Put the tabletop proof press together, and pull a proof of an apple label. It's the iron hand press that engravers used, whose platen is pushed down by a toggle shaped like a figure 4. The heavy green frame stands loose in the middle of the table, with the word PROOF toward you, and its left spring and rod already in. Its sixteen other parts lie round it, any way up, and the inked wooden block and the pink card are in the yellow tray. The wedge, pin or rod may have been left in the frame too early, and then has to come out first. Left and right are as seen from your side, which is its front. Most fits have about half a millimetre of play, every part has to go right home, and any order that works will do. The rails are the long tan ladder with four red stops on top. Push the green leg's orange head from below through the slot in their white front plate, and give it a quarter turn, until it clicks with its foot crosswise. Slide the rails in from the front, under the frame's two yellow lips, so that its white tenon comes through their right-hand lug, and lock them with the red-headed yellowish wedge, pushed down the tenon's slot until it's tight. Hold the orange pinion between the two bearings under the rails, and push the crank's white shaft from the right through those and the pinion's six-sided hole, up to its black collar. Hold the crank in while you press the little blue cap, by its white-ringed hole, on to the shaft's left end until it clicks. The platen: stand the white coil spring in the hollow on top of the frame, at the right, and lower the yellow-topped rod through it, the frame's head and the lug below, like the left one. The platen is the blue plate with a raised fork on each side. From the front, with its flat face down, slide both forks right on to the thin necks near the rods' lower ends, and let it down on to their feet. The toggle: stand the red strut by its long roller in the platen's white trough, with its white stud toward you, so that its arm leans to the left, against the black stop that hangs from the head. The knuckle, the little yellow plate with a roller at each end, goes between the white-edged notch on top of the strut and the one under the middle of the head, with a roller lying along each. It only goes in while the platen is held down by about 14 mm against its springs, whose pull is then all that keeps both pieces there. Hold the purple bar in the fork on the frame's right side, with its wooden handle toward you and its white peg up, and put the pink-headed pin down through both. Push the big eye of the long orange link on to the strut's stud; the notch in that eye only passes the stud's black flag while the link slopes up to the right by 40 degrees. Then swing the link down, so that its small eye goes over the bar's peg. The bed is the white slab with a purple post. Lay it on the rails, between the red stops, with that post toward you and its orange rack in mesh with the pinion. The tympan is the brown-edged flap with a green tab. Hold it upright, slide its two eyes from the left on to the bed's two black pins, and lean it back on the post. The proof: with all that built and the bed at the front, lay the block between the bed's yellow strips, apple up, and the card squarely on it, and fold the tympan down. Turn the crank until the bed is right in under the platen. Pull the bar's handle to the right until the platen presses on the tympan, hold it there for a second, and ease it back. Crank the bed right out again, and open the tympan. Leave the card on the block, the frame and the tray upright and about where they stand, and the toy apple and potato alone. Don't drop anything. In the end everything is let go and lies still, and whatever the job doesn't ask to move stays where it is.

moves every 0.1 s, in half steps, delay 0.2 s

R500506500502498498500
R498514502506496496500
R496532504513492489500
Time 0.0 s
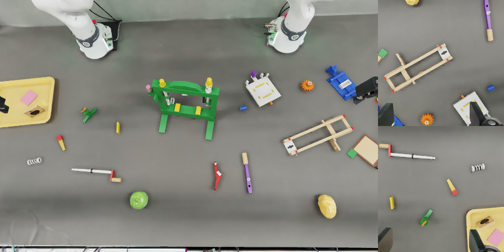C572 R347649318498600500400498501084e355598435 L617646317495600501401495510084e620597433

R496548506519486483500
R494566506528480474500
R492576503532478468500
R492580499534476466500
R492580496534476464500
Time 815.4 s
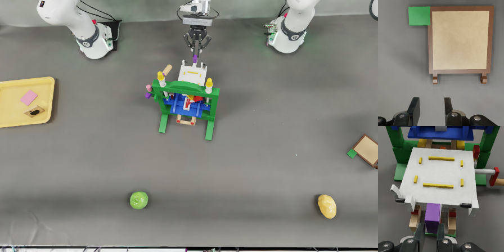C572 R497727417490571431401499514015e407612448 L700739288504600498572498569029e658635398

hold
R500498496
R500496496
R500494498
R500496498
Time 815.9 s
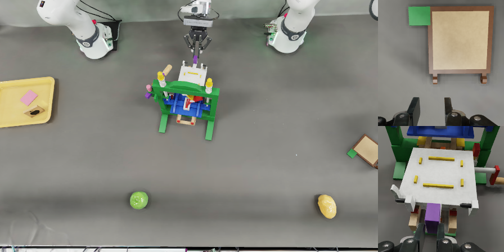C572 R498728417489571431401499514015e407612448 L700739288504600498572498569029e658635398

hold
hold
hold
hold
hold
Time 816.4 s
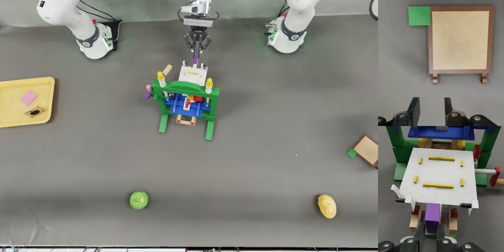C572 R498728417489571430401499514015e408613448 L700739288504600498572498569029e658635398

R500502500
R500506498498498500490
R500510498
R500514498
R500520498498498500490
R500520500
R500520500
R500518502
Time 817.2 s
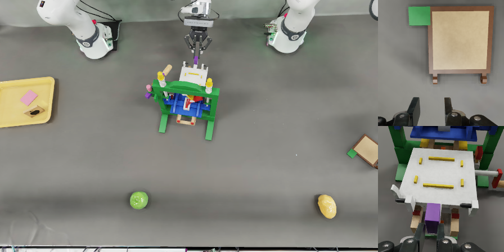C572 R498729416490570429401498512015e408613448 L700739288504600498572498569029e658635398

R500514502
R502510502
R502508502
R502508502
R502508502
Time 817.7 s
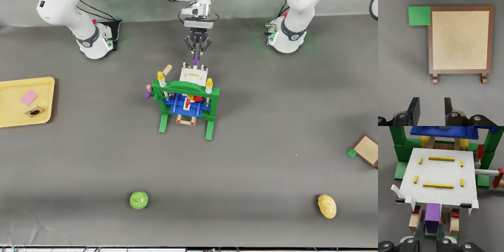C572 R498730416490570429401497511015e409614447 L700739288504600498572498569029e658635398

R502506502
R502504500
hold
hold
hold
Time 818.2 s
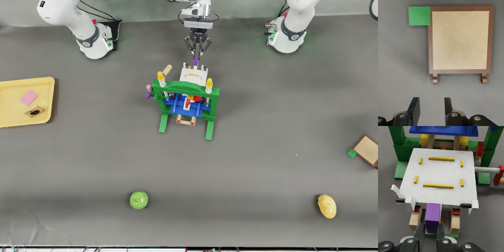C572 R498731417490570429401499512015e409614447 L700739288504600498572498569029e658635398

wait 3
R498500500
hold
R498502500
R500504500
R500508500
R500512500
R500514500
R498516500
R498514500
R500512500
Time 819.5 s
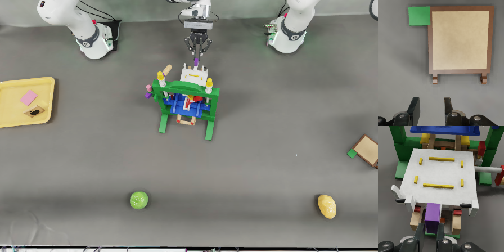C572 R499732416491570429401499512015e410614447 L700739288504600498572498569029e658635398

R500510502
R500508502
R500506502
R500506502
R500506502
R500506502
R500506502
R500506502
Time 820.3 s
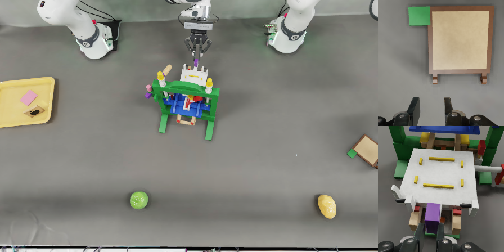C572 R498733416491570429401499512015e410615447 L700739288504600498572498569029e658635398

hold
hold
hold
R500500500500500500514
R500500500500500500514
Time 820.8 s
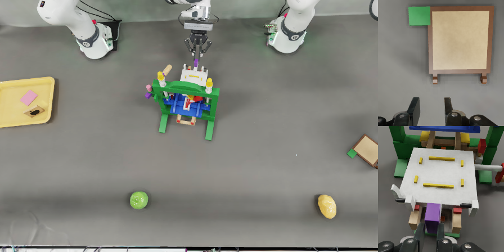C572 R498733416491570429401499512015e410615447 L700739288504600498572498569029e658635398

R500500500500500500514
R500500500500500500506
hold
hold
hold
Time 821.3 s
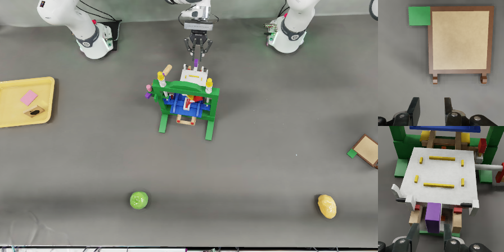C572 R499734416491570429401499512029e410615447 L700739288504600498572498569029e658635398

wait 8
L500510500
L500518500
L500542500500502500500
L500564498
L502580496500504500500e525542490
L506584496e527548490
L510576495
L512552493
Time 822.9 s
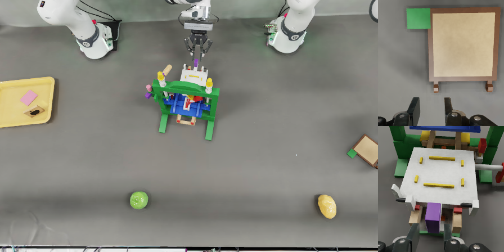C572 R499734416491570429401499512029e410615447 L698746289503600499573499568029e659637397

L515540491
L513532491
L513528489498502494500e516530497
L513528489498502494500e518532497
L513530489
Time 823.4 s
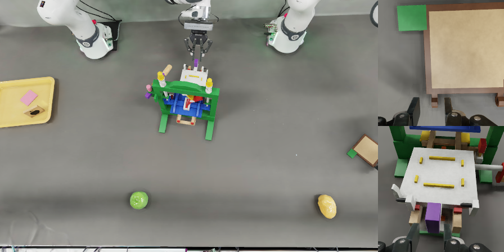C572 R499734416491570429401499512029e410615447 L698755289501600498574500567029e661642396

L515532491
L515530491500496494500
L513526491500496494500
L513522489500496494500
L515518489500496494500e514530495
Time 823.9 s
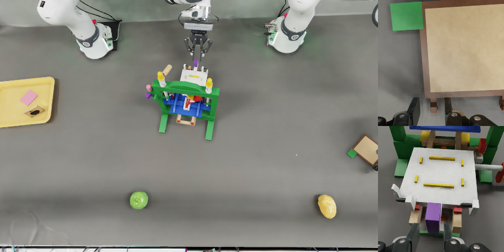C572 R499734416491570429401499512029e410615447 L698759289501600498575501566029e664644397

L515518489500496494500e514530497
L515516489500494494500
L515516491502494496500
L516516493502494494500
L514516493502496494500
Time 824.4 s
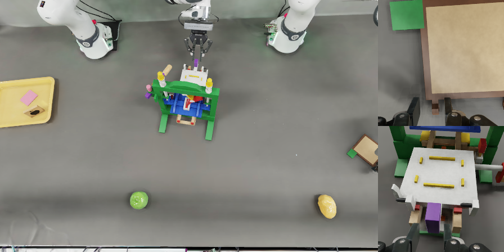C572 R499734416491570429401499512029e410615447 L698759289501600497576501566029e665645397

L510514495
L506508496
L504502498
L500500500500500500500
L500500500
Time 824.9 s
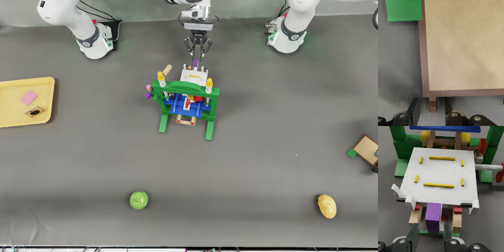C572 R499734416491570429401499512029e410615447 L699761288503600497574500567029e665648396

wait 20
R502496504 L500494504
R501490510 L500488504
R502476524 L498472504
R504462536 L498456506
R498438538500498498500 L498428504
R488420533502496496500 L500404504
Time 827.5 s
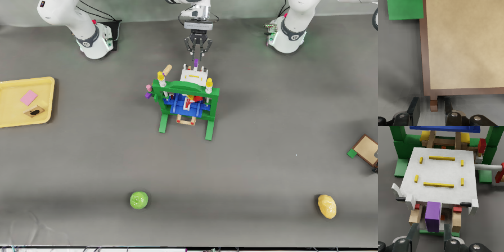C572 R499733417491569428401499512029e410614448 L699761287503600497574500567029e665647396

R464404506506490492500 L502390504
R437398480508484493500 L504388506e504450528
R418404461510480493500 L501412508e508464527
R407412448512480493500 L503436508
R405422448512480493500 L510460507
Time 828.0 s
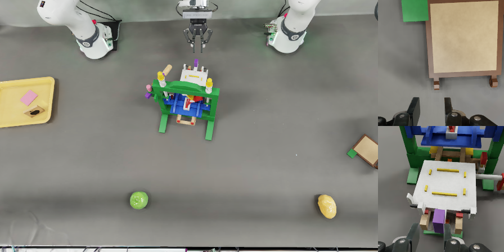C572 R499721419499569427400504506029e402608451 L699746287505600498575498566029e664641398

R424444465510486497500 L510478507
R430448468508486495500 L506486504
R436448468510484495500 L504488502
R434442462512482493500 L504488502
R444450468510486495500 L506488502
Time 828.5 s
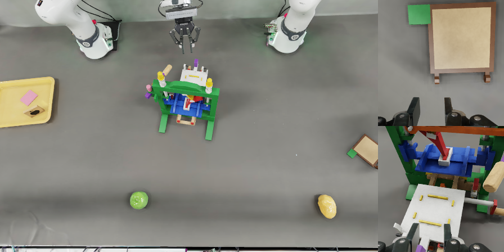C572 R488709409510571430401509495029e381598456 L699741287503600498574499567029e665639400

R442442464508486493500 L506488504e515504509
R442438466508484493500 L506490504e515504509
R438434460509480491500 L504494502
R448444469506484492500
R446440465507484490500 L498508498
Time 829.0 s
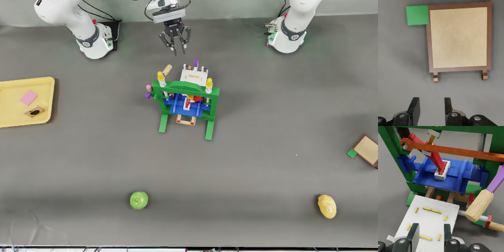C572 R480701401519573434402514486029e366595461 L700739288503600497575499566029e666638401

R446438465507482490500 L496508496
R445432456509480489500 L496506494
R454444465507484490500 L498504494
R452440463507484488500 L500502494
R454438463507482488500 L502502494e508514499
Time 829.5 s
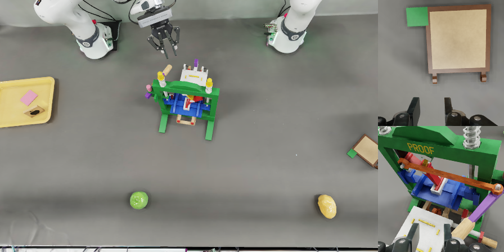C572 R472692392529574439404518477029e354595466 L700739288503600497574499567029e667638402

R453432455507478486500 L502500494e508514499
R462442468505482488500 L500500494
R464440468505482486500 L504500498
R466438470507480486500 L506500500
R464430462507476484500 L506498500
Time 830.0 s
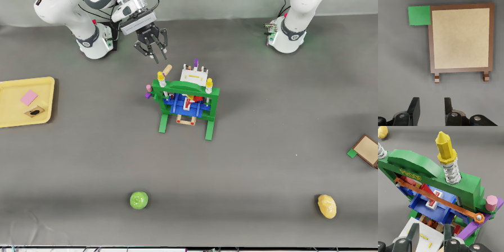C572 R464683382538574444408524469029e344596468 L699739287504600497574499567029e667639402

R472440472505480486500
R472440468505478484500
R474438468507476482500
R473430456507474480500
R480440467505480482500
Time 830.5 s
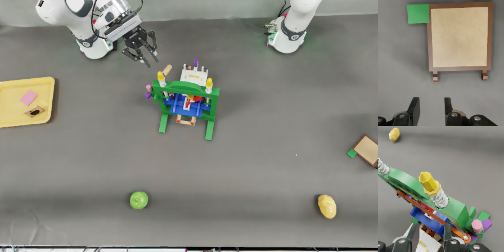C572 R458675373547573451413529460029e334598463 L700739287503600497574500567029e668640402

R482432461505478482500
R487428455505476482500 Le508508503
R486420441507472480500 Le510508503
R489432453507478484500
R489432449507476482500
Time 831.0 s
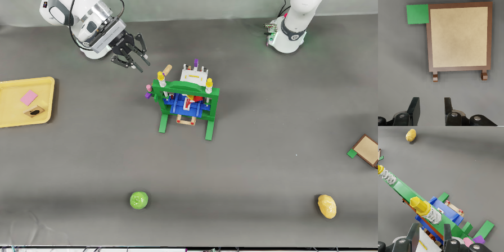C572 R453668364558571460421537451029e323602455 L700739287504600497575499566029e668640402

R491430447507474482500
R490424435509470481500
R493434449507476482500
R497432446507474480500
R502432444509472479500
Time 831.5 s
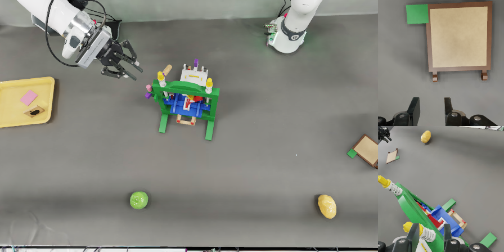C572 R450660352567568471430544443029e314609442 L700739287503600497574500567029e669641403

R502428432509468477500
R503436446507474478500
R506434442508472476500
R510434439510468475500
R511428427510466473500
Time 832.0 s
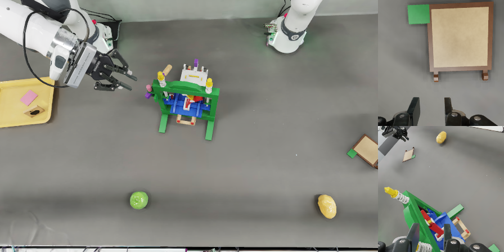C572 R448654340574565483441550436029e311617428 L700739287503600497574500567029e669641403

R513424415510464471500e523568391
R516426411510464469500e535570388
R517428415510466469500 Le508508503
R516436435508472472500 Le508508503
R516440445508476474500
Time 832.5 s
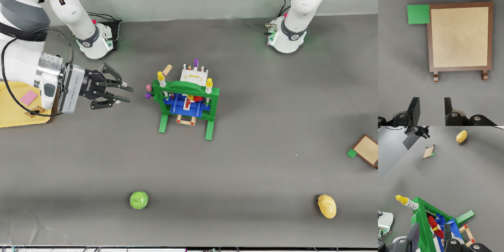C572 R449648327581559500458558431029e314626412 L700739287503600497574499567029e669641403

R513444453506478474500
R509446456506480476500
R507448460504482476500
R506450464503486478500
R506452470503488478500
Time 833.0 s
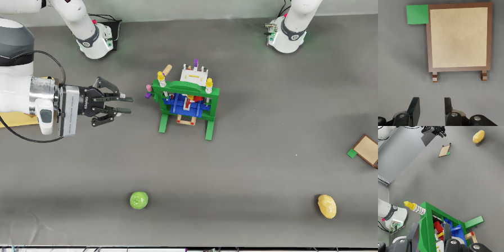C572 R451644317583554513470563429029e321632401 L700739288503600497574500567029e670641403

R506454474503488478500
R506456476501488480500
R506456474501488480500
R506458476501490480500
R503460480501492480500
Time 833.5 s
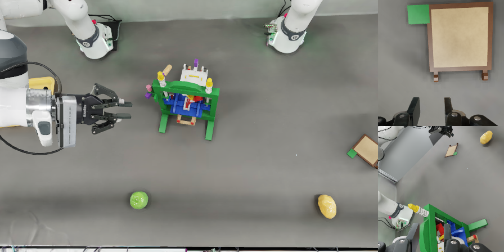C572 R452642313584551518475565429029e326635396 L700739287503600497574500567029e670641403

R503462486501494480500
R501464492501494482500
R498464494501494482500
R498466496501494484500
R500466494499496484500
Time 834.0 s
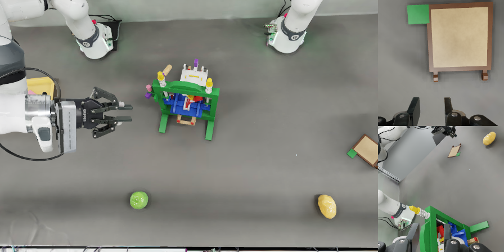C572 R453642311584550520477566429029e329637393 L700739287503600497574500567029e670641403

R500472494499496486500
R500480498501498490500
R502486500500498494500
R502492504
R502496504
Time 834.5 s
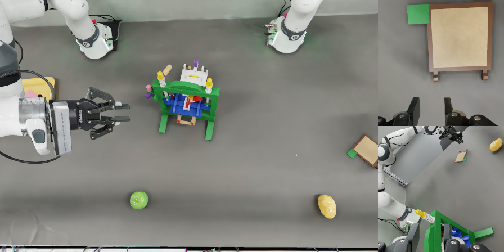C572 R453638310587545521483567428029e329638393 L700739287503600497574500567029e670641403

hold
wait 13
L498510502
L498518502
L498542502
L496562504502500500500
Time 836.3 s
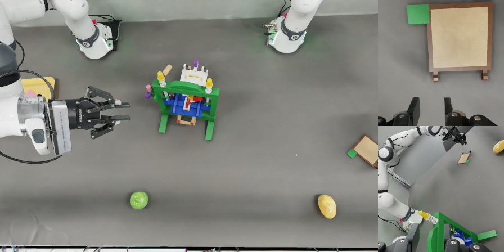C572 R453637310587543522484568428029e329639392 L700739288503600497574500567029e670642403

L496576502
L496578498
L499570492
L501546490
R498504500 L503534488
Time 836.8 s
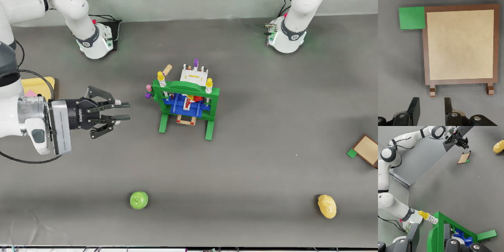C572 R453637310587543522484568428029e329639392 L699750290502600500574499567029e672646402

L505526488496500496500
L507522488496500494500
L505522488496500494500
L505522486496500496500
L505524486
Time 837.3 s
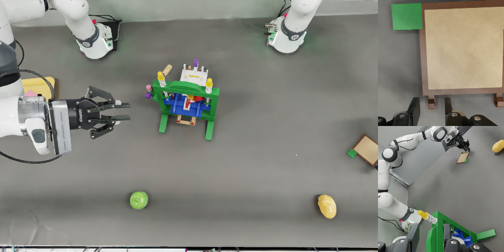C572 R453637310587544522484568428029e329638392 L699757290501600500574499567029e672650401

L505520486
L507518486496500496500
L507516486496500496500
L505514488496500496500
L505514488496500496500
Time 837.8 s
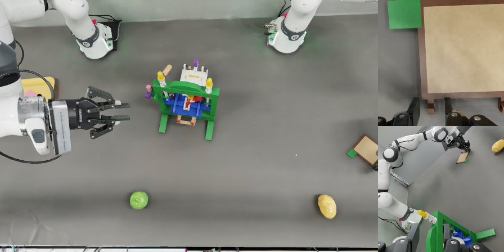C572 R453637310587544522484568428029e329638393 L699760290501600500574499567029e673651400

L503512490496500496500
L505508488496500496500
L505506488496500496500
L505504488496502496500
L505504488496502496500
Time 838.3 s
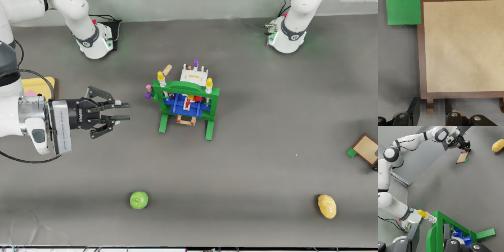C572 R453637311587544522484567428029e329638393 L699761290501600500574499567029e672652400

L503504492
L502502494
L502500498
hold
hold
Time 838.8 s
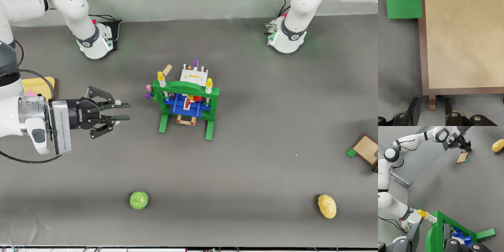C572 R453637311587544522484567428029e329638393 L699762288503600498574499567029e672652399

L500500504500500500470
L500500504500500500470
L500500504500500500471
L496502504500500500487
L496502504500500500491
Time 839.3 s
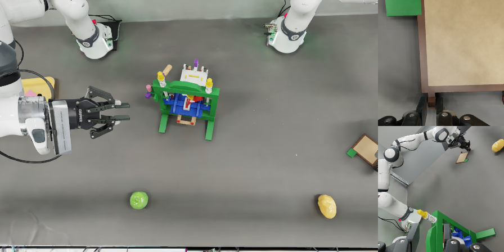C572 R453637310587544522484567428029e329638393 L700761288504600498574499567011e672652399

L496502504500500500491
L496502504500500500491
L496502504
L496502504
L496502504
L496502504
L496502504
L496502504
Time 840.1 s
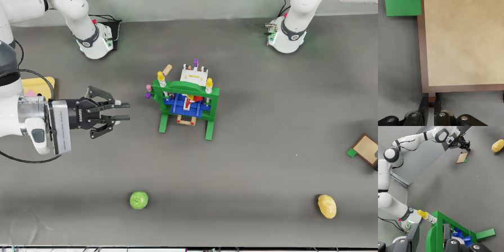C572 R453637310587544522483567428029e329638393 L700761288504600498575499567008e672652399

L496502504
L496502506
L496502506
L496502506
L496502506
L498502504
L498502504
L498502504
L498502504
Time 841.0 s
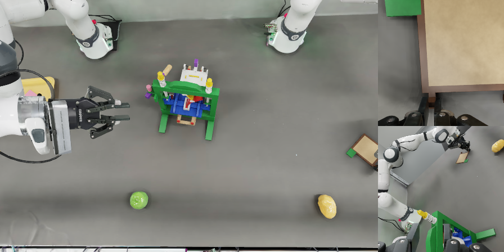C572 R453637310587544521483567428029e329638393 L700761288504600497574499567008e671652400

R508504501 L498494504
R514506503 L500486504
R528514506 L496466504
R542520509 L496446504
R549526511 L480422501500498498491
R556530510 L466402498498496498491
R544524505 L466412500
R534518500 L450418503500494496491
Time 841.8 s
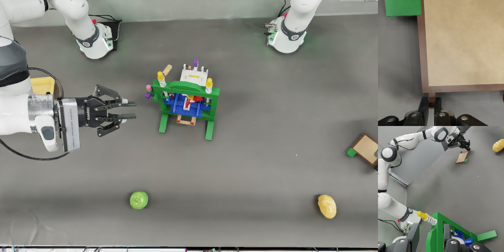C572 R457639312587544521483567428029e329638392 L698758287505600497574498567008e671649400

R524512498 L440426504500492494491
R520510495 L430430504500492494491
R516508493 L422428499497492492491
R514508493 L420426493495492490491
R512506493 L420424491493492488491
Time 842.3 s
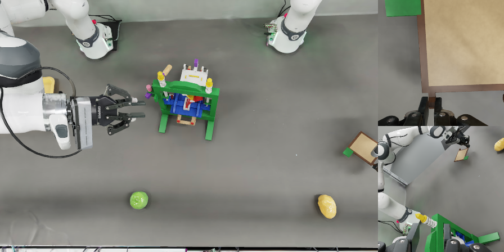C572 R462642314587545521483567428029e330638392 L687747287508600496571497570008e667639402

R510506493 L446438493495494488491
R510506493 L446438491493494488491
R511506491 L445436488491494489491
R508504493 L435432486489492489491
R506500492 L451440487493494490491
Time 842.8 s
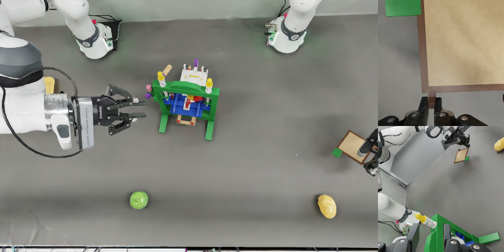C572 R463643314587545521483567428029e331638392 L673739287513599494567495574008e660630403

R503496492 L445436486491494489491
R501494492 L441434484489494489491
R498494494 L431430484487494489491
R498496496 L449438487489496491491
L445434486489496491491
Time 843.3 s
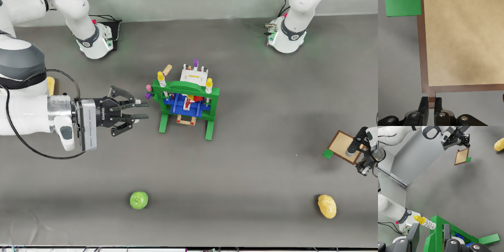C572 R464643313587544521483567428029e332639391 L660733286518598491563496578008e654624404

L441430486487494491491e451460515
R498502504 L431426484485492491491e447458517
R498502506 L445436484487494491491
R498500504 L443434486487494491491
L441432486484494493491
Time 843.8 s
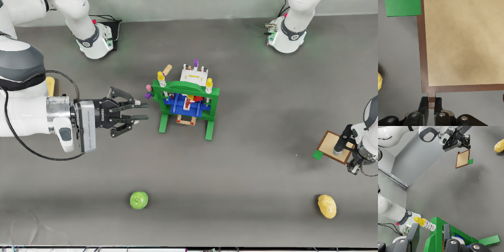C572 R464643313587544521484568428029e332639391 L647726286521597486559499581008e648618406

L433428486482492493491
L449436487486494493491
L443434488484494493491
L437430488482494495491
L427426487480494495491
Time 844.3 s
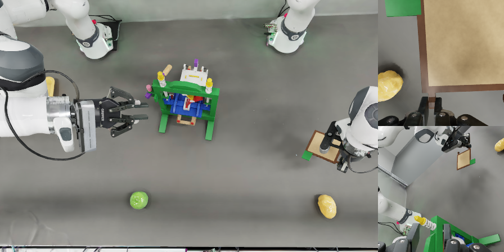C572 R464643313587544522484568428029e332639391 L635720286524595481555503584008e641613409

L443434486484496495491
L437432488484496495491
L433430490482494497491
L423428489480492499491
L439436488482494497491
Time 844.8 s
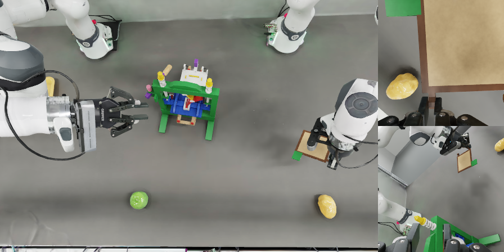C572 R464643313587544522484568428029e332639391 L623713287526593475551509586008e635609412

L435432490482496499491
L430430492480494499491
L420426493478494501491
L436434492482496499491
L430430494482496501491
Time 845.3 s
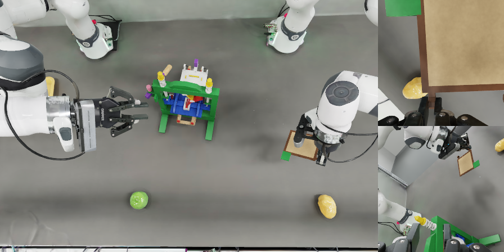C572 R464643313587544522484568428029e332639391 L610708288526591469546517587008e630606415

L428428495480494503491
L418424495478494505491
L434434494482496503491
L430432498480496503491
L426430497480494505491
